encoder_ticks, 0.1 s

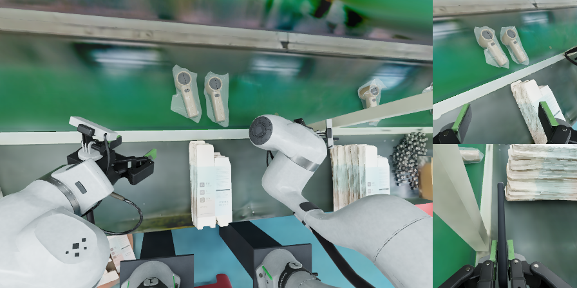R joints 19 17 -4 -130 -55 114 141, 476 -281 119, -2 -79 -61, -99 -4 9, 11. L joints 14 -23 6 -154 -57 133 75, 447 264 261, 45 -52 -72, -33 -85 41, 85. Camera 431 219 854, 4 -23 -97, 1 -97 23
2262,2244,2003,563,1426,3347,3650,11,2203,1789,2116,295,1397,3563,2899,85

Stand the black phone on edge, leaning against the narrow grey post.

2256,2295,2002,593,1433,3350,3639,0,2203,1789,2116,296,1397,3563,2899,86
